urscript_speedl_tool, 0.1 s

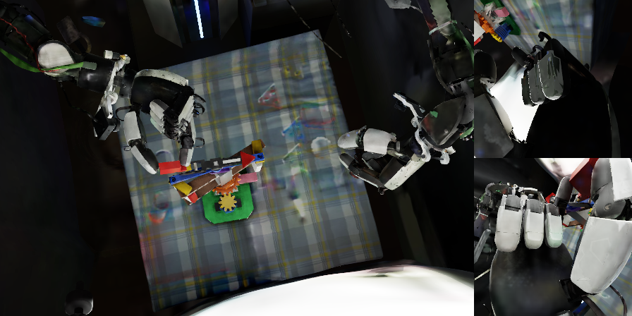R -108 816 159, 15 44 -88, -96 -14 -24, 32, tips 39 103 72, 40 45 78, 22 77 8, 37 76 -6, 51 75 -20. L 204 959 206, -98 10 -16, 17 86 -49, 24, tips 45 -94 67, 42 -43 69, 27 -70 9, 41 -69 -5, 55 -66 -17. Camera 1104, 0 98 20, 100 0 0

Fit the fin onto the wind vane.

speedl(in_tool([-0.008, -0.002, 0.003, 0.00, 0.00, 0.00]), a=5) # right
rq_move(209) # right
set_thumb([0.000, 0.000, 0.000]) # right
set_index([0.000, 0.000, 0.000]) # right
set_middle([0.000, 0.000, 0.000]) # right
set_ring([0.000, 0.000, 0.000]) # right
set_little([0.000, 0.000, 0.000]) # right
speedl(in_tool([0.000, 0.000, 0.000, 0.00, 0.00, 0.00]), a=5) # left
rq_move(176) # left
set_thumb([0.000, 0.000, 0.000]) # left
set_index([0.000, 0.000, 0.000]) # left
set_middle([0.000, 0.000, 0.000]) # left
set_ring([0.000, 0.000, 0.000]) # left
set_little([0.000, 0.000, 0.000]) # left
